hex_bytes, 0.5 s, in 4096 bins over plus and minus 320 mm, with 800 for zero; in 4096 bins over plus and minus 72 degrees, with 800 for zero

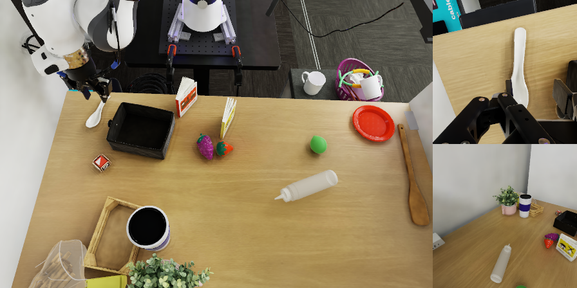R -322 747 517, 2 100 -2, 97 -3 -22, 51. Camera 828, 4 90 44, 100 -5 0

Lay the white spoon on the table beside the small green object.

8068048077F180D7F46EE
